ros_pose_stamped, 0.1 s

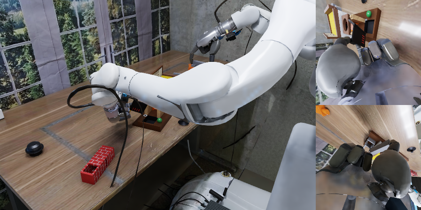R 411 -150 178, 2 0 -100, -100 3 -2, 74, tips -79 -119 230, -81 -209 230, -38 -144 129, -10 -143 128, 2 -156 117. L 505 230 113, -29 -92 -25, 43 11 -90, 20, tips -61 149 220, -61 179 222, -30 148 125, -9 148 127, 6 160 114. Camera -58 863 550, 51 -71 -48, -81 -58 0
right_pose: {position: {x: 0.4113, y: -0.1496, z: 0.1783}, orientation: {x: -0.695, y: 0.719, z: -0.005, w: 0.006}}
right_gripper: {position: 0.0741}
right_thumb: {thumb_x: -0.0795, thumb_y: -0.1187, thumb_z: 0.2305}
right_index: {index_x: -0.0806, index_y: -0.2091, index_z: 0.2303}
right_middle: {middle_x: -0.0383, middle_y: -0.1436, middle_z: 0.1287}
right_ring: {ring_x: -0.0105, ring_y: -0.1432, ring_z: 0.1284}
right_little: {little_x: 0.0017, little_y: -0.1560, little_z: 0.1170}
left_pose: {position: {x: 0.5048, y: 0.2302, z: 0.1128}, orientation: {x: 0.267, y: 0.745, z: -0.611, w: 0.026}}
left_gripper: {position: 0.0197}
left_thumb: {thumb_x: -0.0609, thumb_y: 0.1492, thumb_z: 0.2204}
left_index: {index_x: -0.0611, index_y: 0.1788, index_z: 0.2216}
left_middle: {middle_x: -0.0303, middle_y: 0.1484, middle_z: 0.1245}
left_ring: {ring_x: -0.0090, ring_y: 0.1482, ring_z: 0.1270}
left_little: {little_x: 0.0064, little_y: 0.1599, little_z: 0.1137}

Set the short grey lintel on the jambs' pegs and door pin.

right_pose: {position: {x: 0.4175, y: -0.1139, z: 0.1790}, orientation: {x: -0.726, y: 0.688, z: -0.004, w: 0.002}}
right_gripper: {position: 0.0593}
right_thumb: {thumb_x: -0.0796, thumb_y: -0.1184, thumb_z: 0.2304}
right_middle: {middle_x: -0.0383, middle_y: -0.1437, middle_z: 0.1286}
left_pose: {position: {x: 0.5099, y: 0.2253, z: 0.1097}, orientation: {x: 0.218, y: 0.743, z: -0.632, w: 0.029}}
left_gripper: {position: 0.0052}
left_index: {index_x: -0.0609, index_y: 0.1785, index_z: 0.2215}
